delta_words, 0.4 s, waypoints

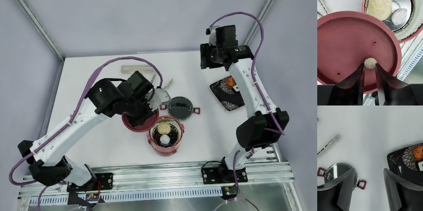R 216 623 549, -12 72 68, 99 1 17, 51. L -71 617 268, 36 91 19, 45 1 -89, 20. Camera 876, -1 88 47, 100 1 0

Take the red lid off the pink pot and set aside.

R open 1 L left 76 down 74 away 49 tipaway 3 cw 2 close 20
